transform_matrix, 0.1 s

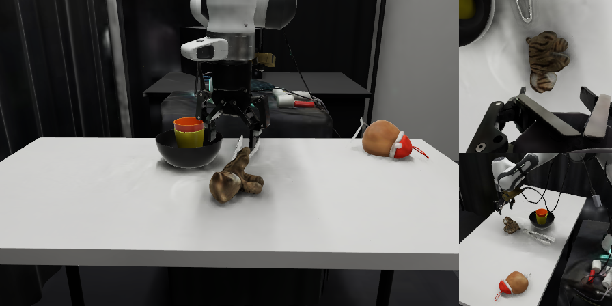R 688 45 121, 0 -1 -100, 36 93 -1, 85. Camera 1425 80 373, -94 -5 -34, -5 100 -1
matrix: -0.933 0.360 -0.001 0.688 0.360 0.933 -0.009 0.045 -0.002 -0.009 -1.000 0.121; gripper: 0.085

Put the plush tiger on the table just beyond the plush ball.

matrix: -0.934 0.358 -0.001 0.693 0.358 0.934 -0.005 0.042 -0.001 -0.005 -1.000 0.121
